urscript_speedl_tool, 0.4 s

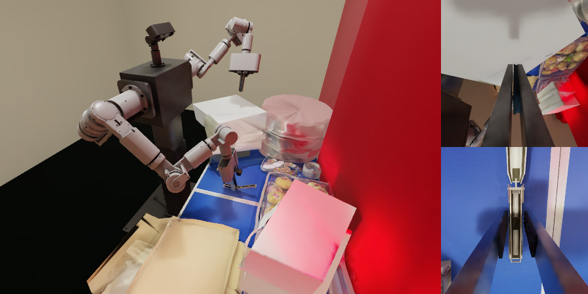R 69 776 784, 21 98 -7, -31 0 -95, 19. L 111 399 1138, -13 87 -48, 92 -8 -39, 0. Camera 803, 0 56 83, 100 0 0

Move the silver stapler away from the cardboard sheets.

speedl(in_tool([0.000, 0.000, 0.021, 0.00, 0.00, 0.00]), a=5) # right
rq_move(209) # right
speedl(in_tool([0.000, 0.000, 0.000, 0.00, 0.00, 0.00]), a=5) # left
rq_move(255) # left
